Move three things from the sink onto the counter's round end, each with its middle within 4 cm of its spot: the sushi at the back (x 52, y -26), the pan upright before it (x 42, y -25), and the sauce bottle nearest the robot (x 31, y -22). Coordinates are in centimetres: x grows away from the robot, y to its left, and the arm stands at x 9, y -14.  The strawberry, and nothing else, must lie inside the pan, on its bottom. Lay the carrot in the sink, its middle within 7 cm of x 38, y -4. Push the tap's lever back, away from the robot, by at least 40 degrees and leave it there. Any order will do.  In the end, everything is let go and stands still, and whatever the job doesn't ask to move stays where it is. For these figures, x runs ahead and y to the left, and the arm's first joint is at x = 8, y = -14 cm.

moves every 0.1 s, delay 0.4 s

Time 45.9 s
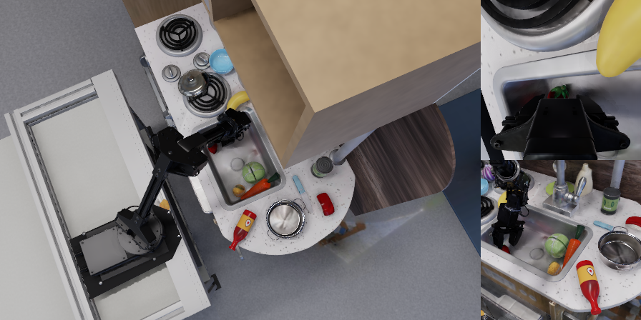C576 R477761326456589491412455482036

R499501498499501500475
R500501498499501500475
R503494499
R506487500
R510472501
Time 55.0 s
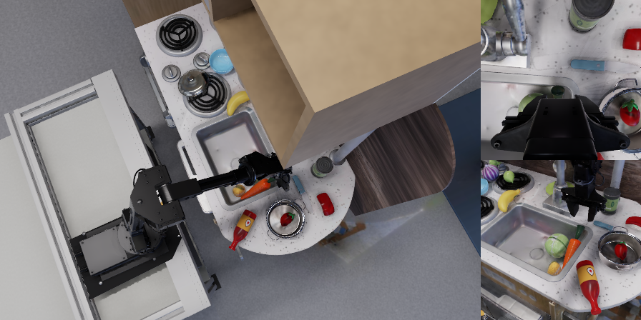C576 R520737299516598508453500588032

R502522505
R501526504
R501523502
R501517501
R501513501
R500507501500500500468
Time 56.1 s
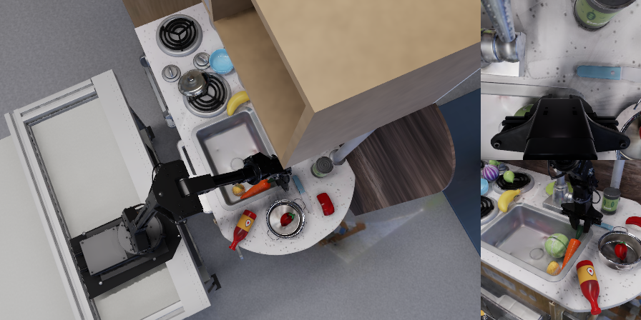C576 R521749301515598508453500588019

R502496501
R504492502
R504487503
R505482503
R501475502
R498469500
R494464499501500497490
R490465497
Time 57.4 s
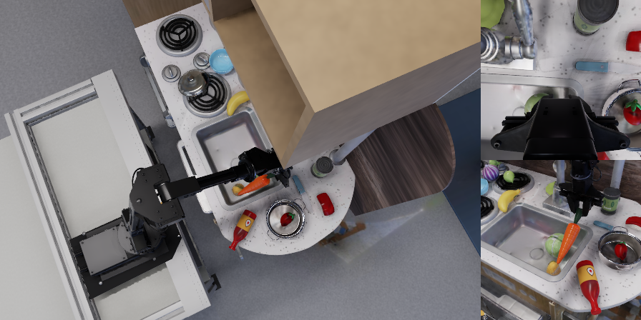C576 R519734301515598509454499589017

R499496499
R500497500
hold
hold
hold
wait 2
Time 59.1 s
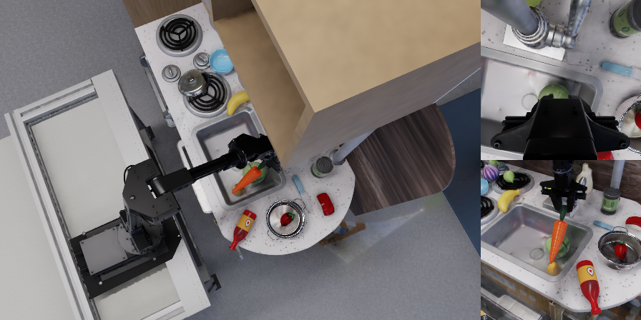C576 R511735309510599505434503575017

R482513523494479504490
R482513523495479504490
R482513523495480505490
R483516521494480505490
R484518520494480504490
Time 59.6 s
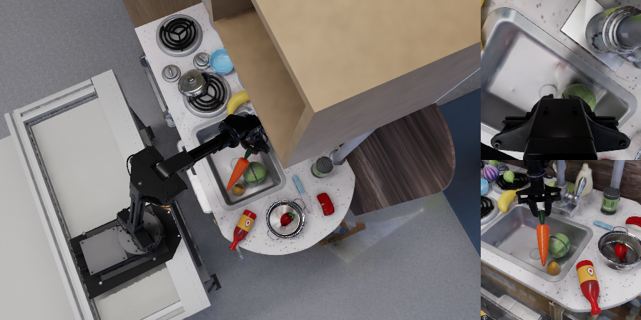C576 R502740319501600496412503548017

R489525513496488503490
R495527507499495501490
R498525503
R499521501
R499518500
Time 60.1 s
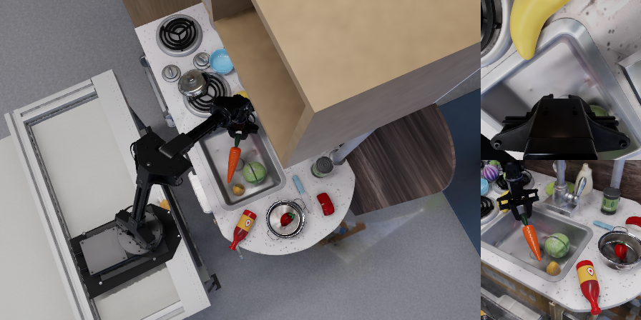C576 R493747329497599486402500518017

R500516500
R500513501
R499511500
R500510500
R500511500
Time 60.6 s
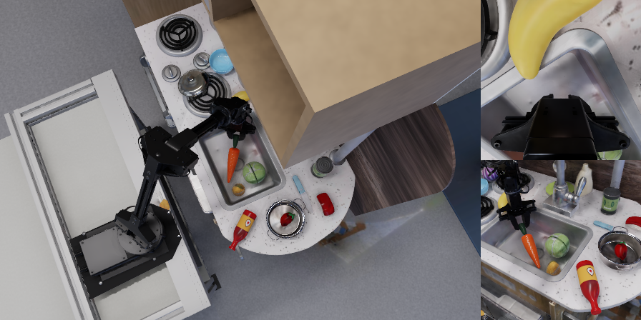C576 R492755330497599486401500515017

R500512500
R500511500
R500509500500499501521
R500508500499499501521
R500507499499500501516
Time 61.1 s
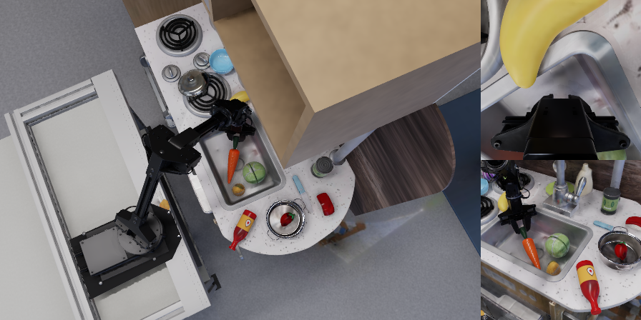C576 R492758330497599486401500515017

R501504500
R500504501
R500504501
R501503500
hold
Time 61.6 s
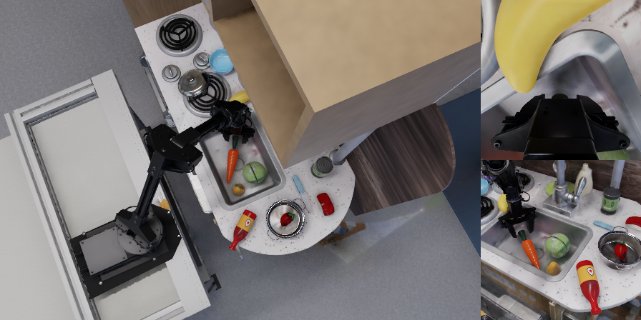C576 R492760330497599485401499515037

hold
hold
hold
R500491500
R499482500
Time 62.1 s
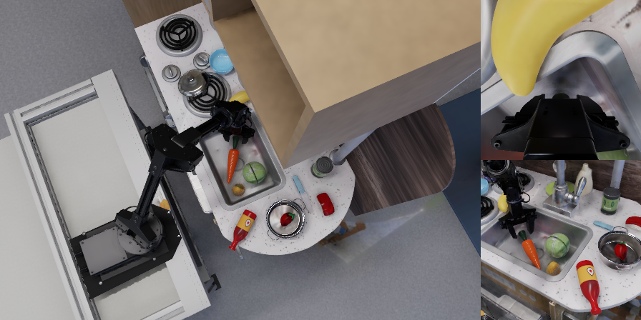C576 R492761330496599485401499515037

R499468499
R499454499
R493447493
R487447486
R485453483
R485460483
R491477490
R496490497
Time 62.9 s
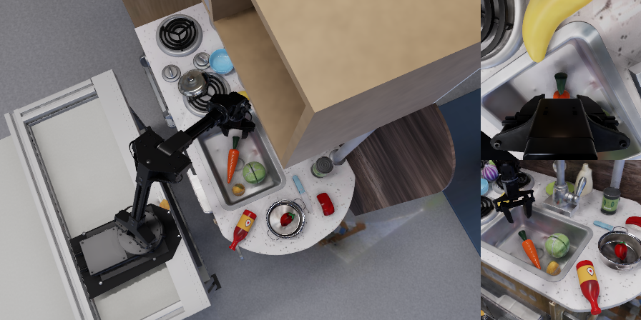C576 R491744328498599485401500516037

R497498499
R497498499
R497498499
R497498498
R498498499
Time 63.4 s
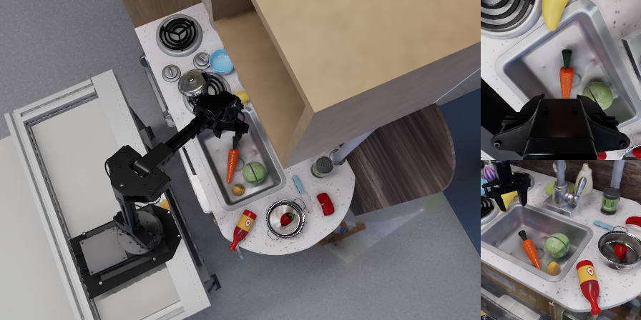C576 R488732323499599486401501516037

R499498500
hold
hold
hold
hold
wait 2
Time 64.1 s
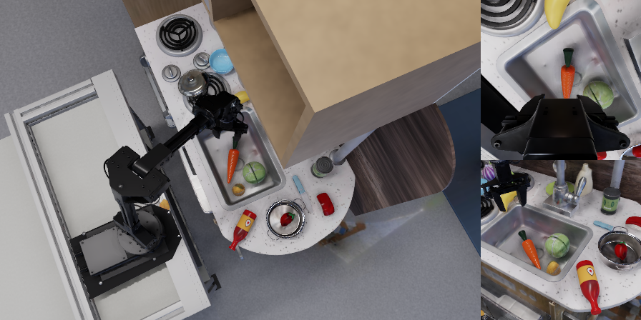C576 R487731323499599485401501515037

hold
hold
hold
hold
hold
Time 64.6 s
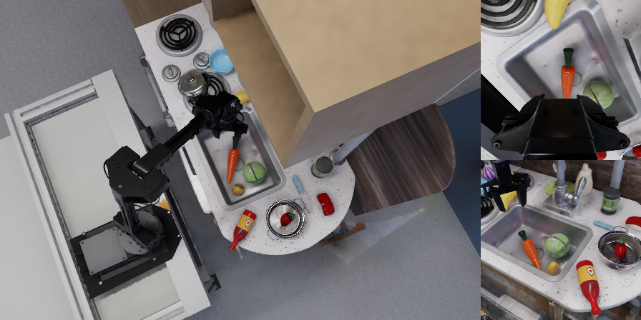C576 R487731323499599485401501515037

hold
hold
hold
hold
hold
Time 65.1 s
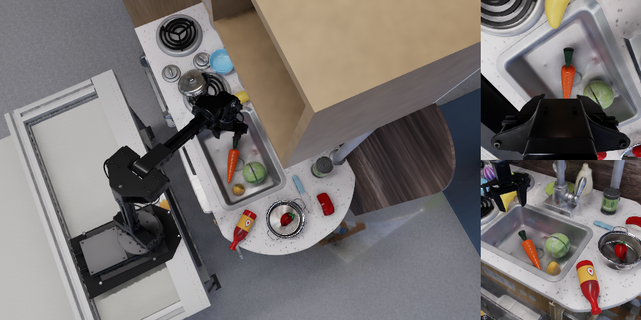C576 R487731323499599485401501515037

done
